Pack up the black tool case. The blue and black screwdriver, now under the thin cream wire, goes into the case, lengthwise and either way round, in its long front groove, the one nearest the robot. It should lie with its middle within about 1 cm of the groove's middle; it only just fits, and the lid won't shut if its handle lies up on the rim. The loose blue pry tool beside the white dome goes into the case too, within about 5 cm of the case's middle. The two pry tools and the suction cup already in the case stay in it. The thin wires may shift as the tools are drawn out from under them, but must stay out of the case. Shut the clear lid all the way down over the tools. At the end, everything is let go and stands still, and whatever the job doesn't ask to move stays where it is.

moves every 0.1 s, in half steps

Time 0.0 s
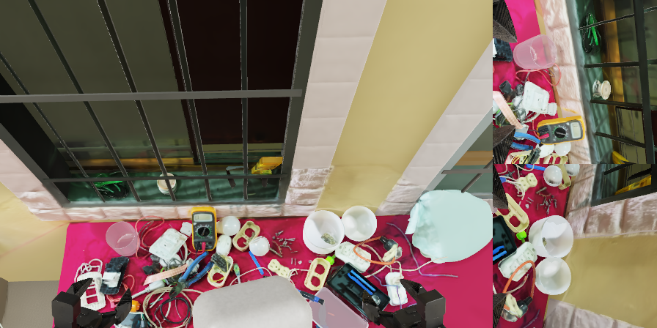C562 R578780317474559576596504529093e575735186 L415777315521556580597500475092e426740184

R492506498498494498500
R484510497496490496500
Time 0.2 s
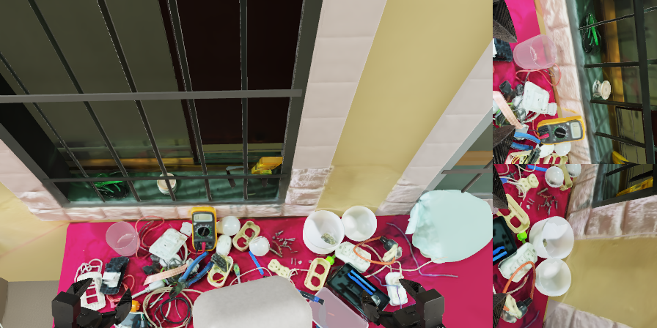C562 R578780317474560576595504530093e576735186 L415777315521556580597500475092e426740184

R466524494489476491500e581466513
R451534493485466485500e610460530
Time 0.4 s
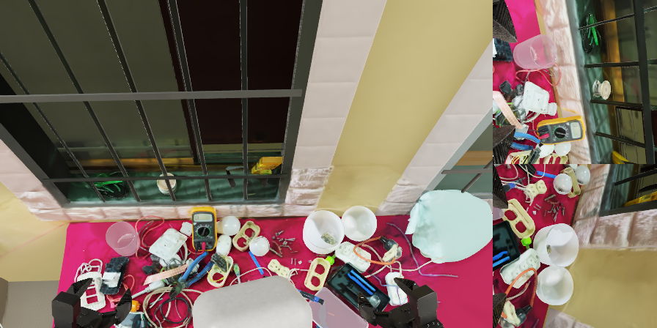C562 R574783316469564570592501540093e585732188 L415777315521556580597500475092e426740184

R441542489481458483500
R437542490481456483500
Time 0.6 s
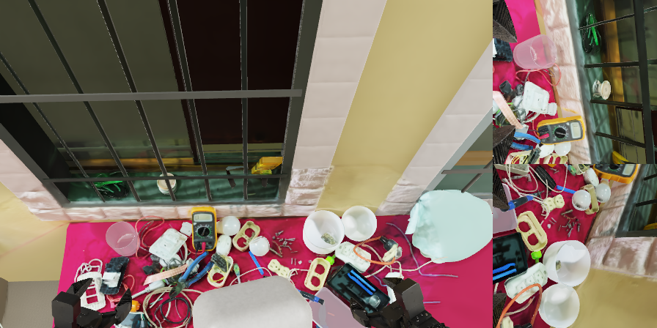C562 R568788315464571560585499553093e597729194 L415777315521556580597500475092e426740184

R433538492483454481500
R433538492483456481500
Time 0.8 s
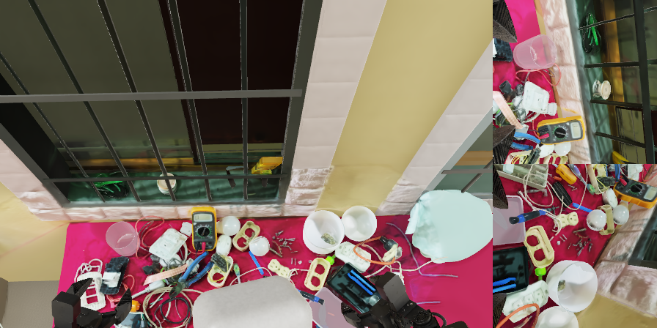C562 R562792314460578549575497566093e607729204 L415777315521556580597500475092e426740184

R436538494483456483500
R436536496483454483500
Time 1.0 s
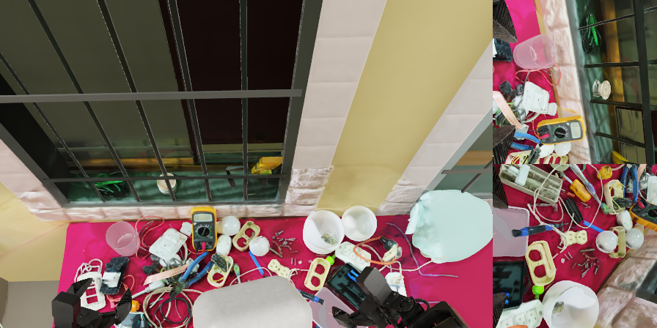C562 R556796313458583537564498577093e616728217 L415777315521556580597500475092e426740184

R448534497485462485500e569486648
R454528499487468487500
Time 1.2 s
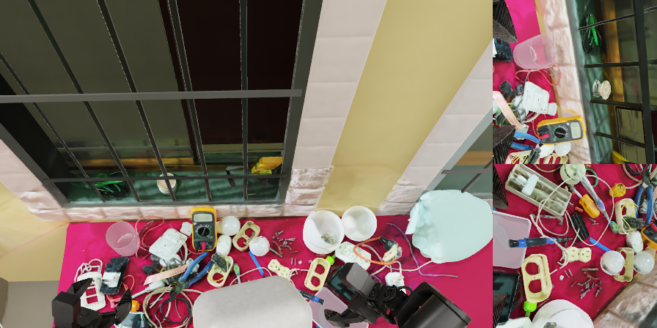C562 R550799312458587527554499584093e623727231 L415777315521556580597500475092e426740184

R472520498491478490500
R482510503496484494500
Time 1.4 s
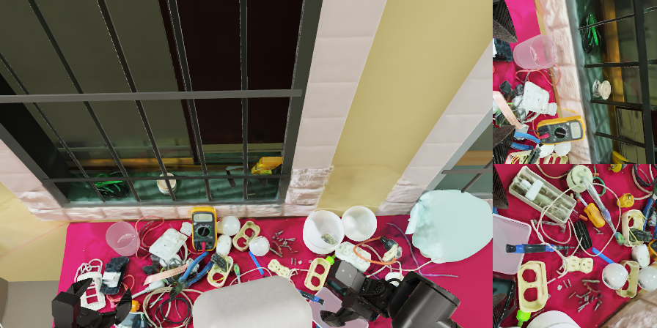C562 R548801312459589522547500588093e625726240 L415777315521556580597500475092e426740184

R492506500498494496500
hold
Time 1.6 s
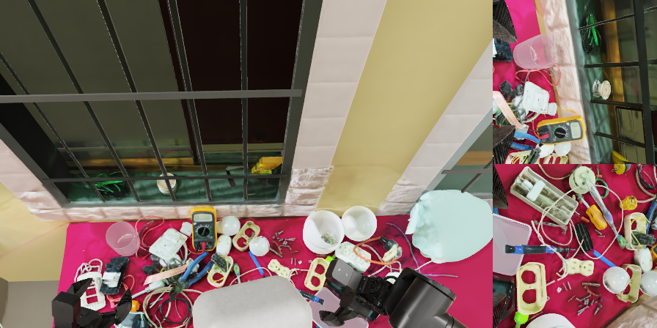C562 R547802312460589521546500589093e625726243 L415777315521556580597500475092e426740184

hold
hold
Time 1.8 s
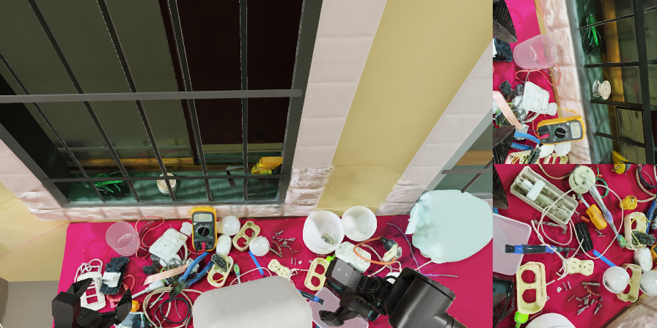C562 R547802312460589521546500589093e625726243 L415777315521556580597500475092e426740184

hold
R494510500500500502490
R490520503500500502490
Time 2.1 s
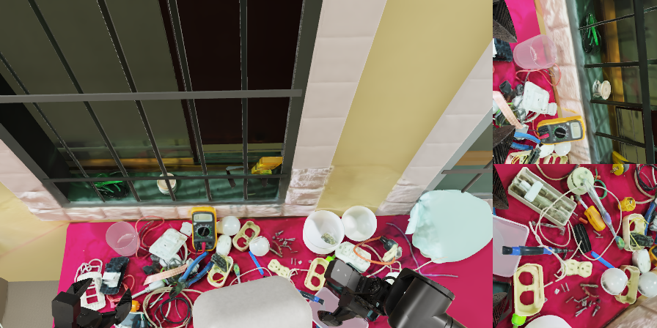C562 R546803312459589521546500589089e625727243 L415777315521556580597500475092e426740184

R484544507500500500464
R477560511500500500468
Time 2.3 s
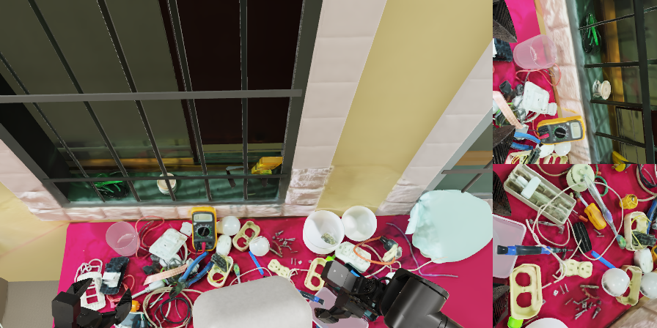C562 R544807313459589521546500589072e624729245 L415777315521556580597500475092e426740184

R473568510498500500460
R471566512498500500469
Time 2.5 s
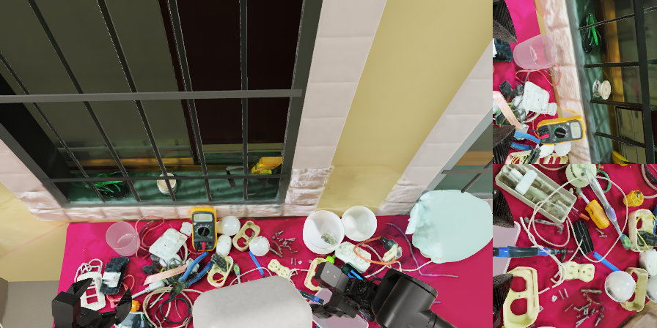C562 R542814314459589521546500589048e622733247 L415777315521556580597500475092e426740184

R473562512500498500480
R475558512500498500491
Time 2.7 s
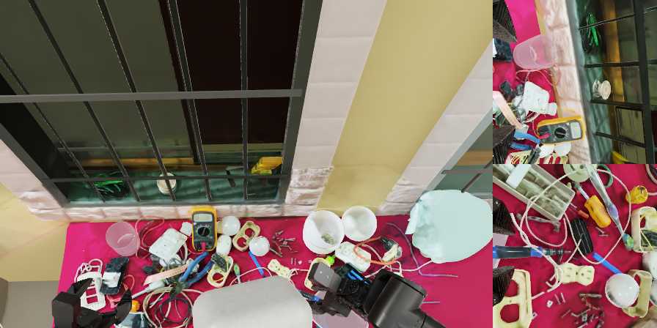C562 R539820316459589521545500589036e620737249 L415777315521556580597500475092e426740184

R484544507
R488530505
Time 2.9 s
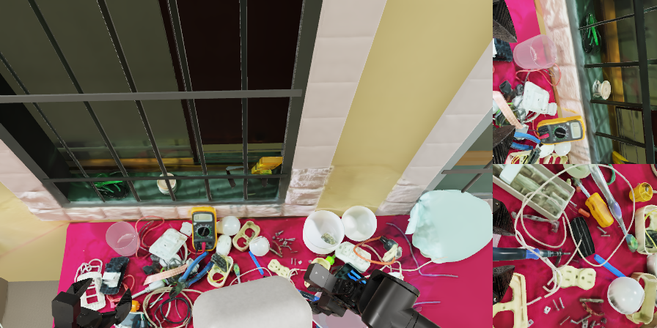C562 R537824316459589521545500589035e618740250 L415777315521556580597500475092e426740184

R496518504
R496512500
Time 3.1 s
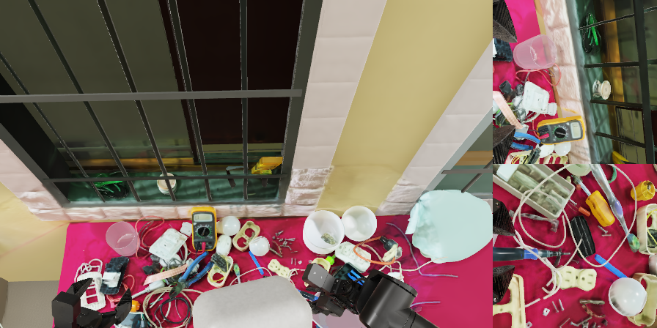C562 R537826317459589520545500589035e617741250 L415777315521556580597500475092e426740184

R500504502500502500466
R500502502500502500466
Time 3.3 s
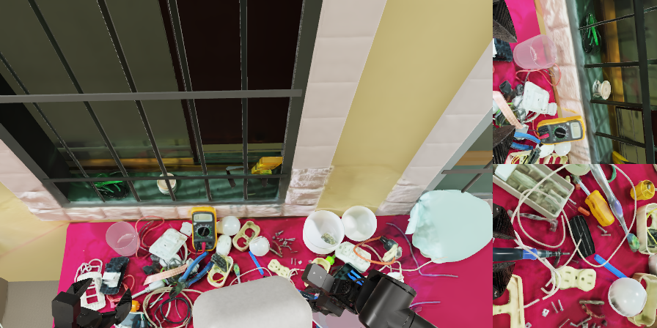C562 R536826317459589521545500589021e617741250 L415777315521556580597500475092e426740184

R502502500500500500475
R502502500500500500485
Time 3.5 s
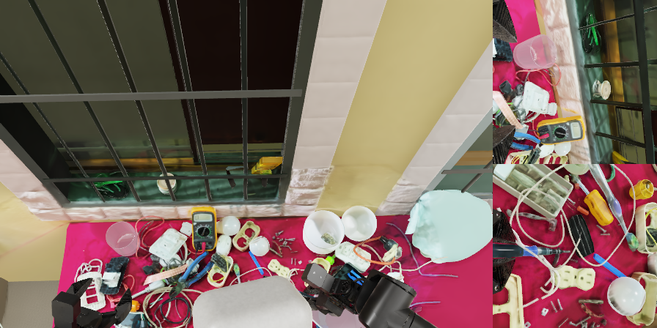C562 R536826317459589521545500589016e617741250 L415777315521556580597500475092e426740184

R504502498500500500485
R504502498500500498485
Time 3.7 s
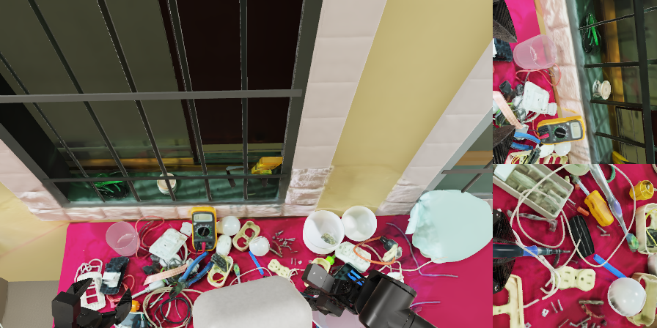C562 R536826317459589521545500589016e617741250 L415777315521556580597500475092e426740184

hold
hold
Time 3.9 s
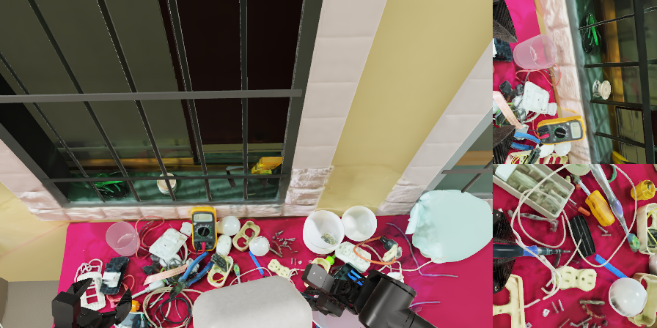C562 R536826317459589521545500589016e617741250 L415777315521556580597500475092e426740184

hold
hold
R506498500
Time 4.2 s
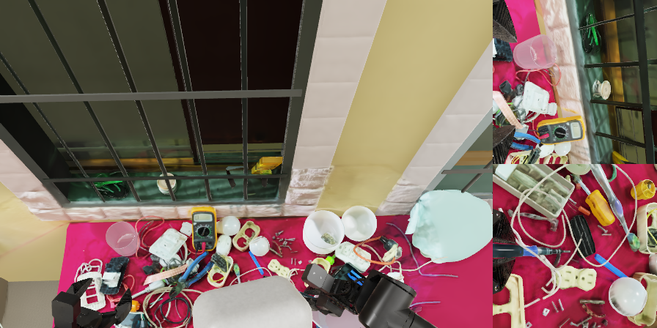C562 R537826317459589521545500589016e617741250 L415777315521556580597500475092e426740184

R508494496
R525482486
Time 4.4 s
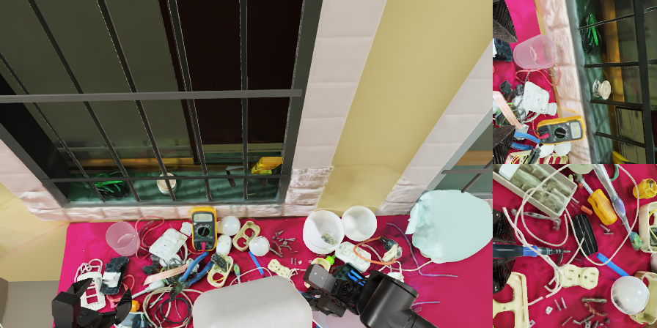C562 R538825316459589521546500589016e619739249 L415777315521556580597500475092e426740184

R537474478
R552472473
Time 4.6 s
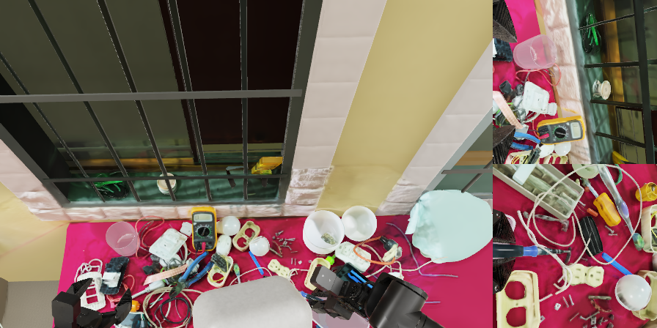C562 R542822314459589521546500589016e622733247 L415777315521556580597500475092e426740184

R558470469
R565476474502504504490
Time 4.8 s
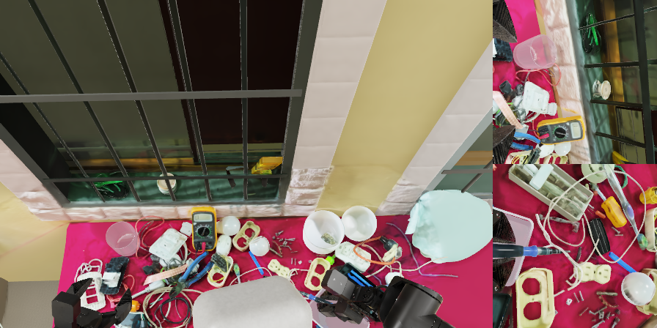C562 R548819312458588522546499589016e626724244 L415777315521556580597500475092e426740184

R543488483502504506490
R553496479500508506490
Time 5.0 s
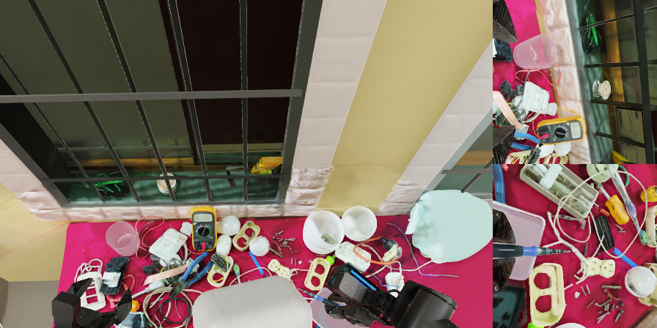C562 R552818311457587524547499588016e628719242 L415777315521556580597500475092e426740184

R570492492511518521490
R594498500520528529490
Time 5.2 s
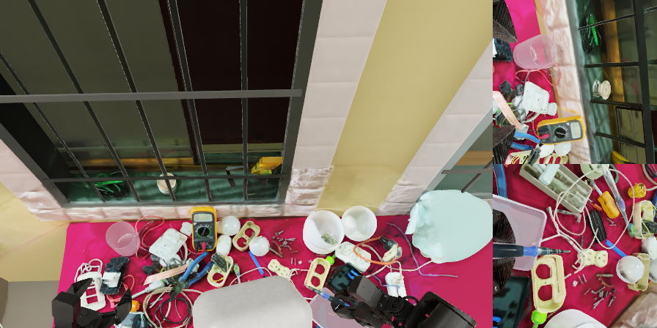C562 R556815312451582530550498586016e626717231 L415777315521556580597500475092e426740184

R600510496516530525490
R582506499513526523490
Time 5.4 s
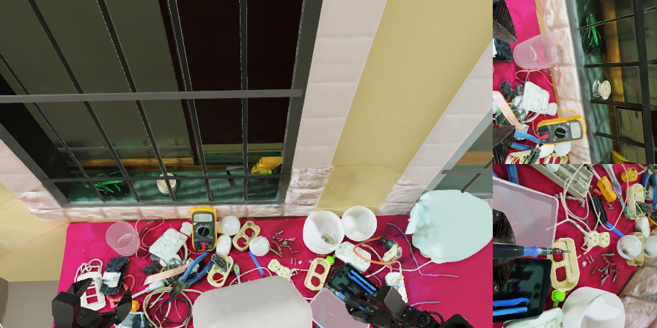C562 R567816311446573542561499579016e621718216 L415777315521556580597500475092e426740184

R554502503509516517490
R536504500505512512490
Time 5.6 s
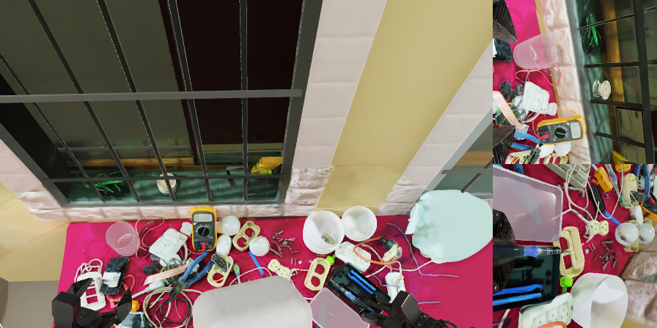C562 R573817311445569547565500576016e618719212 L415777315521556580597500475092e426740184

R512498505504504506490
hold
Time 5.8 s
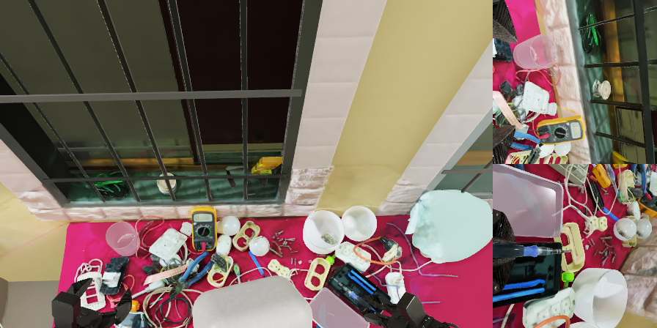C562 R574817312445568549566500575016e617720212 L415777315521556580597500475092e426740184

R496496502
R496496502
R496496502
R496496502
R496498502
R498498500
hold
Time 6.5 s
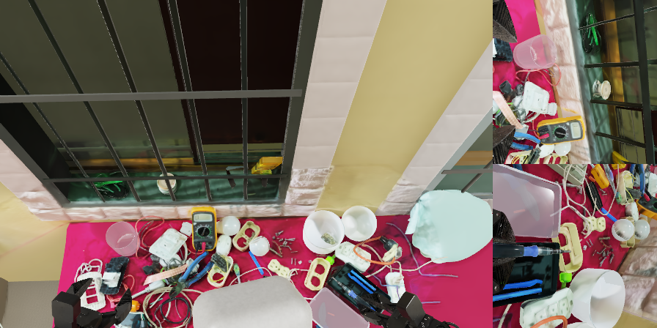C562 R574817312444567549566500575016e618720212 L415777315521556580597500475092e426740184

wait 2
R502506502
R502512504
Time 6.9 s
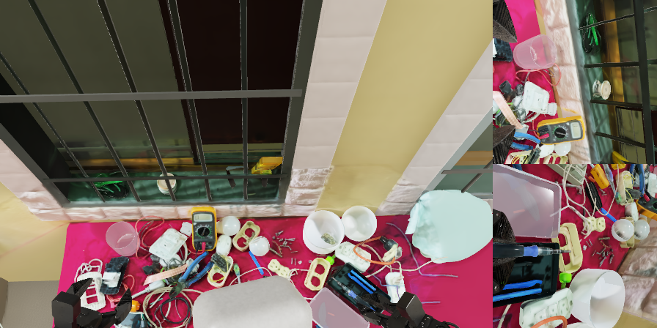C562 R574817312444567549566500575016e618720212 L415777315521556580597500475092e426740184

R506526506500498500490
R509534510
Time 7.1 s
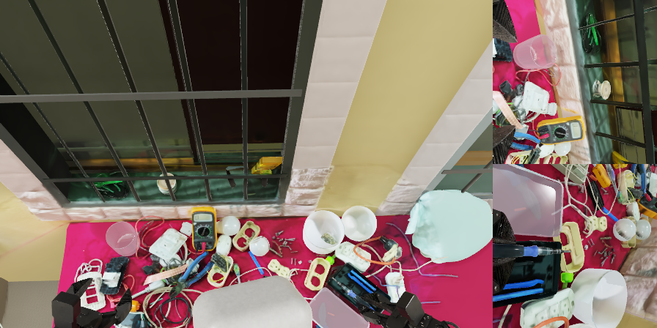C562 R574820313444567548565500576016e618722214 L415777315521556580597500475092e426740184

R508532506
R502522502
